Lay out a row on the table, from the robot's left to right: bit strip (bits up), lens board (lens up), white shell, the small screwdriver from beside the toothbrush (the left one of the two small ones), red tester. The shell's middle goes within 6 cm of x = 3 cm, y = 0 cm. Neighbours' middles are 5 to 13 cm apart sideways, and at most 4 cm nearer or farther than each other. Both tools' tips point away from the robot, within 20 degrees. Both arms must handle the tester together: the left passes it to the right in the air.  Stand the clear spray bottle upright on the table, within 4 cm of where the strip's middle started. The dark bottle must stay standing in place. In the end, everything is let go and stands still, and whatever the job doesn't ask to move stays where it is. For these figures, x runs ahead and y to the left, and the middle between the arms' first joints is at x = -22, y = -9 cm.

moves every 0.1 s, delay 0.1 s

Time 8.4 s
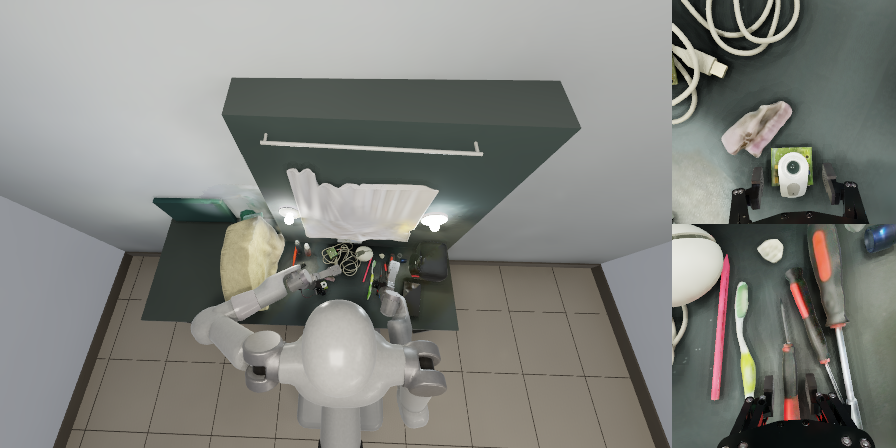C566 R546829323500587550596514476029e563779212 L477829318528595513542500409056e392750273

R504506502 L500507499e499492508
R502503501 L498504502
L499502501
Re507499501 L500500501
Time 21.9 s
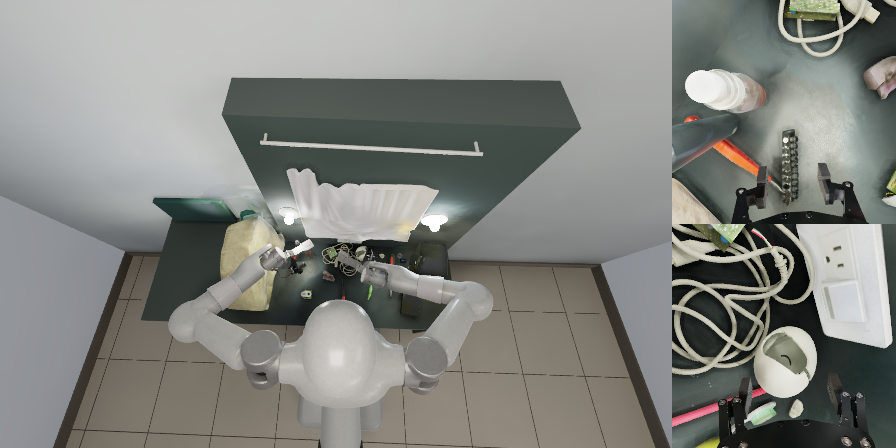C566 R528817353495581559532446578070e602734290 L449823341524596516556500417038e384732275

R498512508e492494509 L502514503500504500500
R499507505500499500500e494492509 L501508503
R499503507 L501507501
R499504506 L500508499
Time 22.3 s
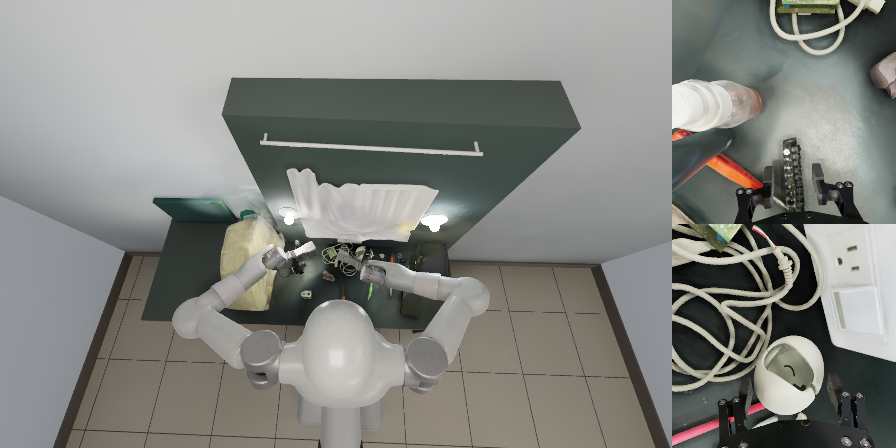C566 R527821355495581559531446578070e599734293 L450827342525596516553500415036e385733277

R499505504 L500509499
R499505503 L500508499
R499506503e495495506 L500507500
R499506503e494494507 L500507500
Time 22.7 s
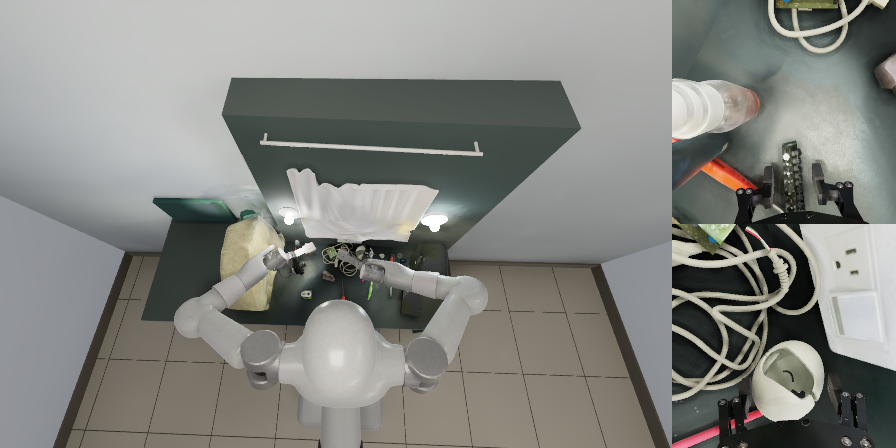C566 R527823356495581558532446578070e598733294 L450830342525596516553500415036e386734278

R500502505 L500507499
R500501503 L500505499
L499502499
hold
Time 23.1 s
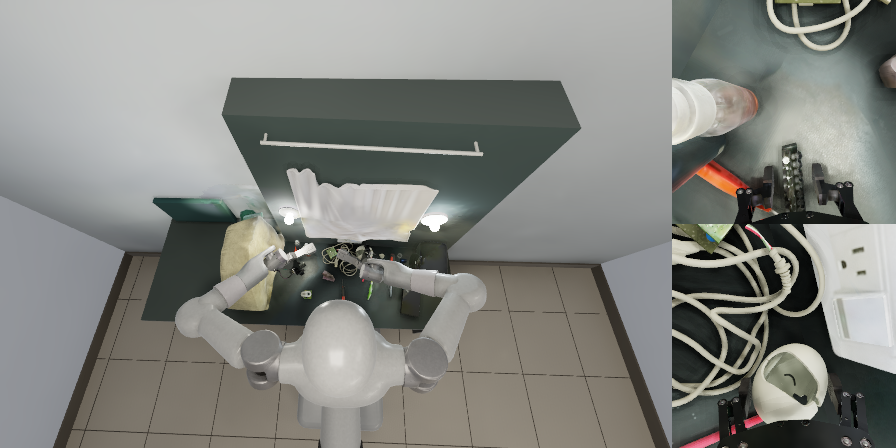C566 R527824357495581559531446578071e597732295 L450831342525596516553500415036e386735278

hold
R499500500500500500460 L500500500500501500464
R499500500500500500460 L500500500500501500464
R500500500500500500460 L500500501500500500476
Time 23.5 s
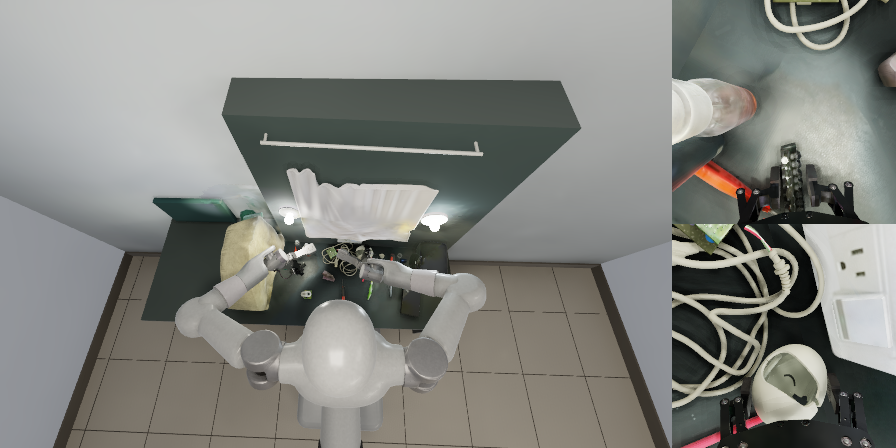C566 R527824357495581559531446578067e597732295 L450832341525596515552500415019e386735278

R500500500500500500460 L500500501500500500482
R500500500500500500460 L500500501500500500482
L500500501500500500482
R500488495 L500491500
R500475491 L500483499
